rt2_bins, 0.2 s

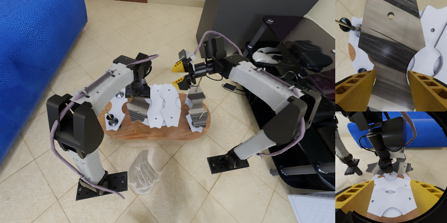R 358 -53 444, 14 91 -39, 99 -15 0, 75. L 373 117 306, 24 2 -97, -10 -99 -5, 61. Camera -31 75 835, 48 -15 -86, -17 -98 8

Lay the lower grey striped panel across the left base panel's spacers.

0 128 128 128 128 128 128 49 128 147 153 130 129 127 202
